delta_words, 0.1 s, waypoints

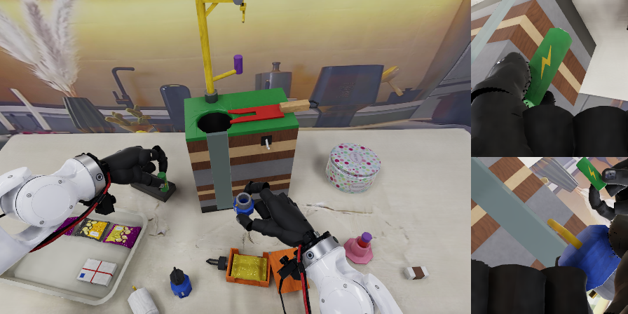R -2 494 329, -97 12 19, -19 3 -98, 37, tips -36 -120 208, -22 -158 206, -30 -119 117, -5 -123 123, 0 -119 94. L -182 495 416, 77 64 6, -10 4 99, 14, tips 1 128 216, 3 145 203, -11 112 130, -3 124 111, 16 121 105. Camera 673, -3 72 69, 100 4 0

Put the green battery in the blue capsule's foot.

R right 0 tipaway 0 close 37t500500500i500500500m500500500l500500500 L right 97 up 60 near 52 tipnear 1 cw 9 tipleft 2 close 14t500500500
